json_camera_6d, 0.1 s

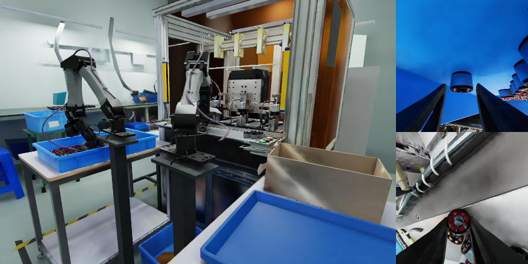R 36 -47 1230, 0 79 61, 35 57 -74, 34. L -515 107 1130, 47 81 34, -33 -20 92, 48. Camera 376, 0 -98 -21
{"right": {"position": [0.036, -0.047, 1.230], "rotation": [0.937, -0.213, 0.279, 0.351, 0.571, -0.743], "gripper": 0.034}, "left": {"position": [-0.515, 0.107, 1.130], "rotation": [-0.818, 0.548, -0.175, -0.329, -0.196, 0.924], "gripper": 0.048}}

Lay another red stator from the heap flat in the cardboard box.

{"right": {"position": [0.036, -0.080, 1.223], "rotation": [0.935, -0.212, 0.284, 0.355, 0.571, -0.740], "gripper": 0.000}, "left": {"position": [-0.514, 0.070, 1.122], "rotation": [-0.818, 0.548, -0.175, -0.328, -0.196, 0.924], "gripper": 0.049}}
